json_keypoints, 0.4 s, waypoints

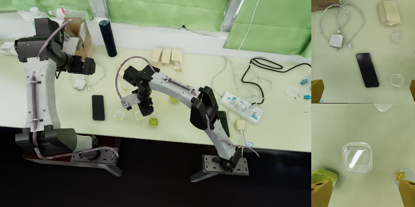R 233 108 85, -7 15 -99, 87 49 2, 74. L 274 353 305, 49 0 -87, -2 -100 -1, 94. Camera -161 25 852, 48 1 -88, 7 -100 2
{"right": {"points": [241.2, 89.1, 203.1, 192.3, 84.7, 83.9, 274.4, 130.4, 85.6]}, "left": {"points": [215.4, 352.6, 410.2, 273.1, 295.7, 304.9, 275.0, 409.7, 306.0]}}

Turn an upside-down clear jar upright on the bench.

{"right": {"points": [237.2, 97.6, 185.0, 184.9, 90.1, 67.7, 266.3, 135.1, 65.4]}, "left": {"points": [215.4, 352.6, 410.3, 273.1, 295.7, 305.1, 275.1, 409.7, 306.2]}}
